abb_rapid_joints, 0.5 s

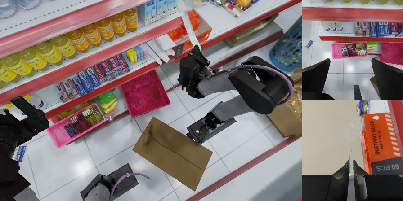R joints 12 85 16 55 75 106, 317 -362 571, 45 -89 -6, 2 8 -100, 7. L joints 17 58 76 -51 14 10, 276 319 732, 84 1 -54, 1 -100 -1, 87. Camera 14 59 1154, 30 -17 -94, -50 -87 0
T_ROB_R: MoveAbsJ [11.7,84.7,16.3,55.0,74.8,105.8], vmax, fine, tool0;
T_ROB_R: g_MoveTo 7.2;
T_ROB_L: MoveAbsJ [17.4,58.2,75.8,-51.1,14.0,9.8], vmax, fine, tool0;
T_ROB_L: g_MoveTo 87.0;

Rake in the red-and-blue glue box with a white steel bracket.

T_ROB_R: MoveAbsJ [13.6,88.0,17.4,55.5,73.6,105.1], vmax, fine, tool0;
T_ROB_R: g_MoveTo 0.0;
